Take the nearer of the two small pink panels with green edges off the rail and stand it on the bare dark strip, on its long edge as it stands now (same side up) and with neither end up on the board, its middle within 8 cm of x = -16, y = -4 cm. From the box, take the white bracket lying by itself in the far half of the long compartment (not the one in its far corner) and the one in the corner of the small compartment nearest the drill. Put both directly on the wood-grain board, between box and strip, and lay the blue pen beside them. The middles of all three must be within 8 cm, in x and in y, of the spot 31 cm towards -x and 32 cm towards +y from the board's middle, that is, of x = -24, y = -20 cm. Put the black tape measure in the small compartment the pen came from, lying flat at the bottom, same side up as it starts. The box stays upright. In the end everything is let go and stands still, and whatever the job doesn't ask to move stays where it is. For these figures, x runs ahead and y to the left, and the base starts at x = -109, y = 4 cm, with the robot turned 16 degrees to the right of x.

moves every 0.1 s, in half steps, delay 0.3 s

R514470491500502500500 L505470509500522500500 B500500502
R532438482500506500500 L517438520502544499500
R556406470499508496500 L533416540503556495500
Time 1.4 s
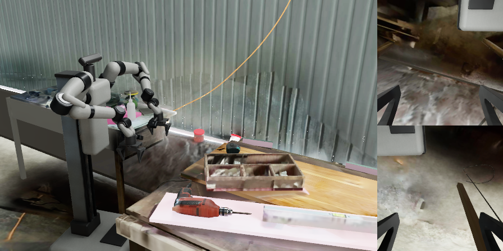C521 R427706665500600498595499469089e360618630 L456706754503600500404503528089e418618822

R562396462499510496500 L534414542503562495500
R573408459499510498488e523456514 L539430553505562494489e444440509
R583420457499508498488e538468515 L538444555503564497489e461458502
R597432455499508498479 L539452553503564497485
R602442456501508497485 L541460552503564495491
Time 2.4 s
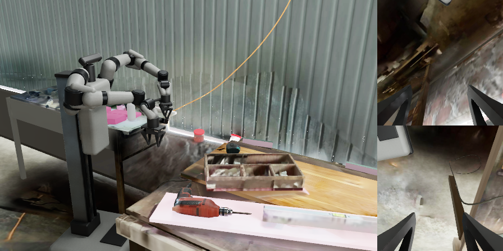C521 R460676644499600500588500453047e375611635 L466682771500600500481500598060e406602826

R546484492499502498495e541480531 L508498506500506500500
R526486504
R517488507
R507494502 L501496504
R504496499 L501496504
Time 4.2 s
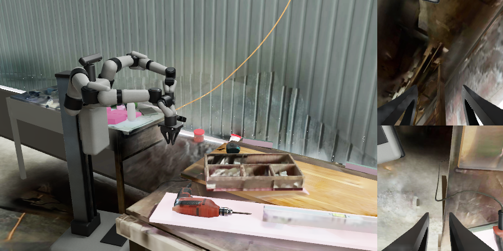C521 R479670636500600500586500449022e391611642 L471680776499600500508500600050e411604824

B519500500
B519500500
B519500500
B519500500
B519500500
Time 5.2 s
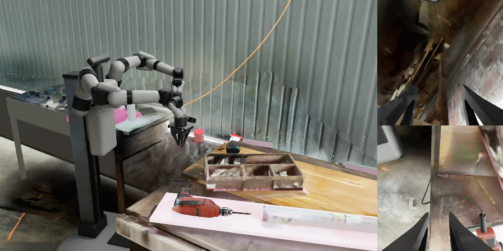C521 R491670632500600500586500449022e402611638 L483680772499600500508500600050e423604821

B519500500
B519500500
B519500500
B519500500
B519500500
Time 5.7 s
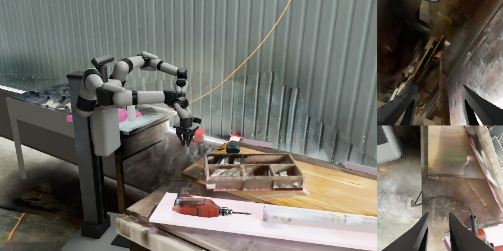C521 R497670630500600500586500449022e409611636 L489680770499600500508500600050e429604819

B519500500
B520500500
B520500500
B520500500
B519500500
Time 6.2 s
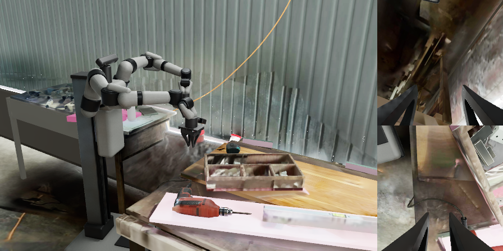C521 R503670628500600500586500449022e414611634 L495680768499600500508500600050e434604817

B519500500
B519500500
B519500500
B519500500
B519500500
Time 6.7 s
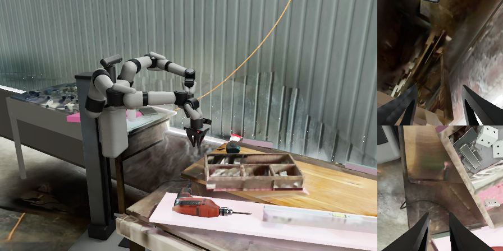C521 R509670627500600500586500449022e421611632 L501680767499600500508500600050e441604815

B519500500
B519500500
B519500500
B520500500
B520500500
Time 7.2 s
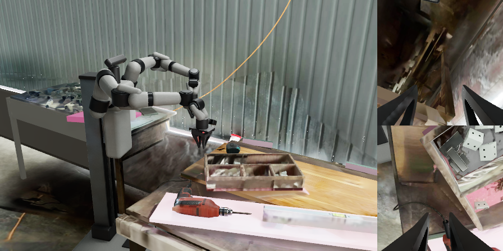C521 R515670625500600500586500449022e426611630 L507680765499600500508500600050e446604813

B520500500
B519500500
B519500500
B519500500
B519500500
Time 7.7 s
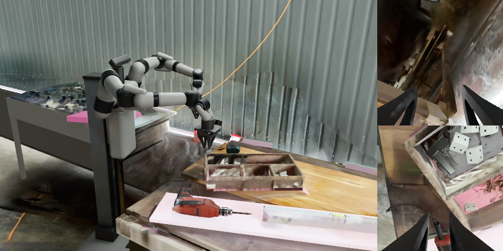C521 R521670623500600500586500449022e432611629 L513680763499600500508500600050e453604811

B519500500
B519500500
B519500500
B520500500
B520500500
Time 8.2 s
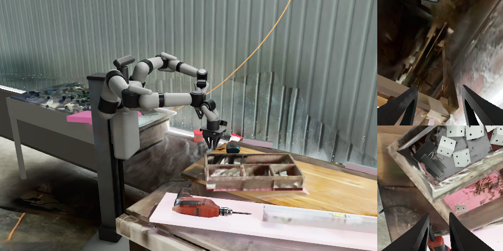C521 R527670621500600500586500449022e438611627 L518680761499600500508500600050e458604810

B520500500
B519500500
B519500500
B518503497
B517506495
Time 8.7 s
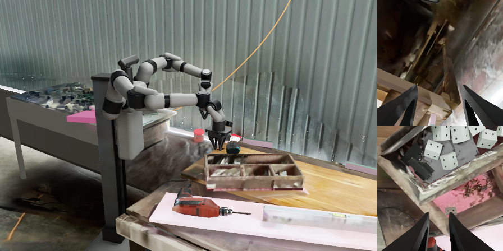C521 R533670619500600500586500449022e444611625 L525680759499600500508500600050e465604808

B517508493
B516510492
B516510492
B516511492
B516511492
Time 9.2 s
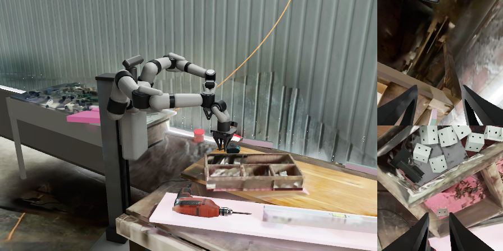C521 R538670618500600500585500448022e450611624 L531680758499600500508500600050e471604807

B516511492
B516511492
B516510492
B516510492
B516510492
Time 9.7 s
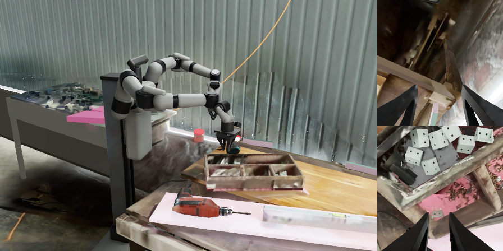C521 R542670617500600500584500446022e454611625 L537680757499600500511500599050e479604807

B516511492
B516511492
B516511492
B516511492
B516511492
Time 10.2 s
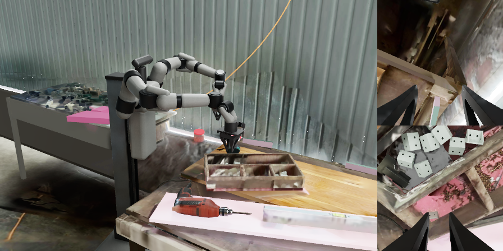C521 R546670615500600500583500445022e458611626 L544680756499600500513500599050e487604807

B516511492
B516511491
B516511492
B516510492
B516510492
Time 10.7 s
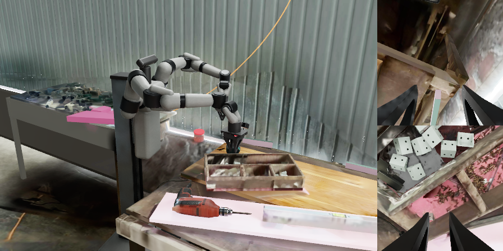C521 R550670615500600500582500443022e462611627 L551680755499600500515500599050e495604807

B516510492
B516511492
B516511492
B516511492
B516511492
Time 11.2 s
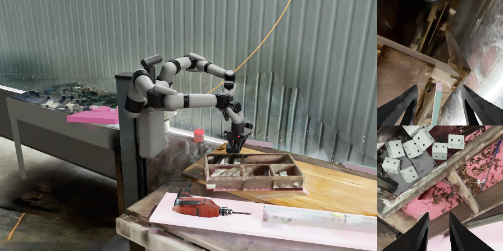C521 R553670613500600500581500441022e465611627 L558680753499600500517500599050e502604807

B516511491
B516511491
B516511492
B516511492
B516511492
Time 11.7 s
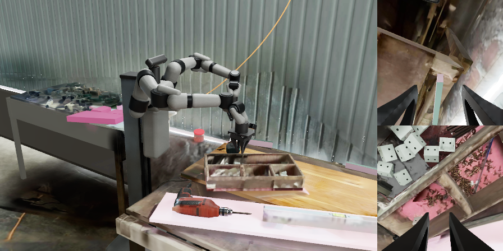C521 R557670612500600500579500439022e470611628 L564680752499600500519500598050e510604807

B516511492
B516511492
B516511492
B516510492
B516510492
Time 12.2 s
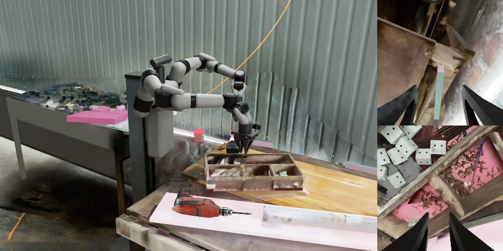C521 R561670611500600500578500438022e474611628 L571680750499600500521500598050e518604807

B516511492
B516511492
B516511492
B516511492
B516511492
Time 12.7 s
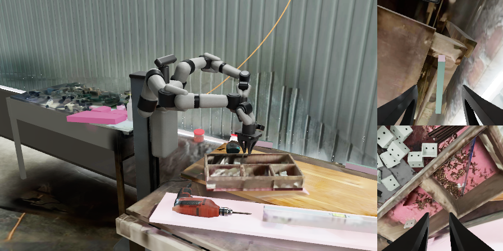C521 R564670609500600500577500436022e478611629 L578680749499600500523500597050e526604806

B516511492
B516511492
B516511492
B516511491
B516511492
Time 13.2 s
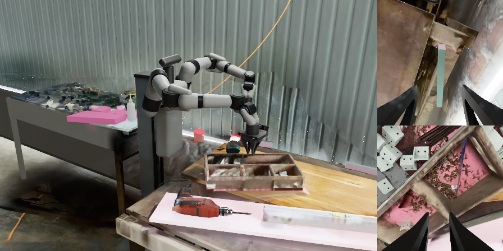C521 R568670608500600500575500434022e482611629 L584680747499600500525500597050e534604805

B516511492
B516511492
B516511492
B516510492
B516510492
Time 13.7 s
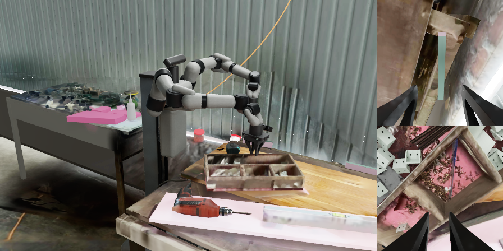C521 R571670606500600500574500433022e486611629 L591680745499600500527500596050e542604804

B516510492
B516511492
B512509494
B508506497
hold
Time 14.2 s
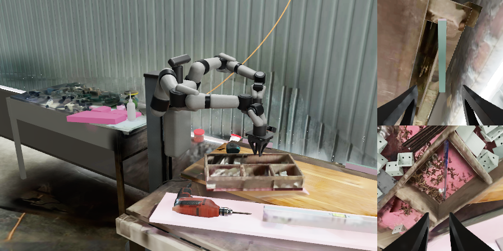C521 R575670604500600500573500431022e490611629 L597680743499600500529500596050e549604803

hold
hold
hold
hold
R502530499
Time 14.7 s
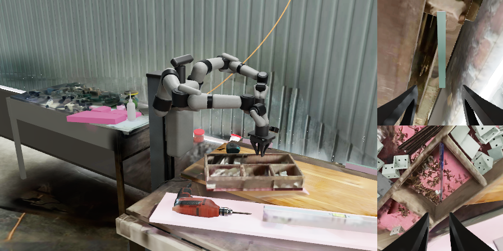C521 R577670604500600500572500431022e492612629 L600680742499600500530500595050e553604803

R504560500
R506586503
R503600505
R501592502e520534502
R498584501e518530503
R500570504
R501564506
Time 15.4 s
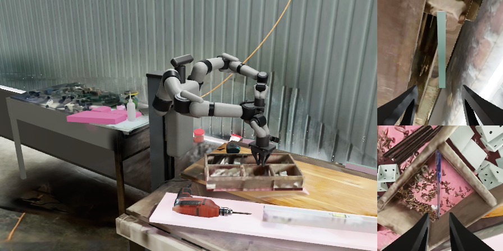C521 R579685604501600500572499431022e494618628 L600680742499600500530500595050e553604803

R499548503
R498534501
R500524500
R503524501
R501518502
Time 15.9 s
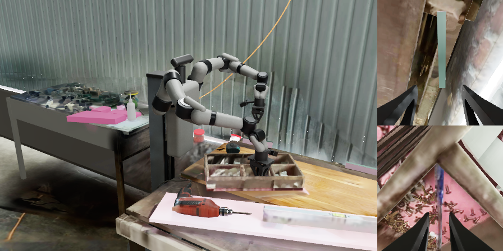C521 R578700604500600501572500430022e496624629 L600680742499600500530500595050e553604803

R500510500
R498510501501500502478
R498510501501500502478
R498510501501500502492
R498510501501500502493
